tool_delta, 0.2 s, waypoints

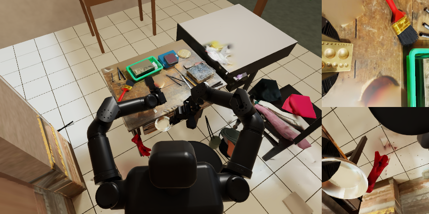R 54 1053 603, -52 85 -5, -85 -53 -8, 6. L -90 1010 764, -29 80 53, 88 -1 48, 53. Camera 1029, -1 82 57, 100 1 0

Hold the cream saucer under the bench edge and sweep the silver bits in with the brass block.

R499500500500500500494 L498500502499500502459
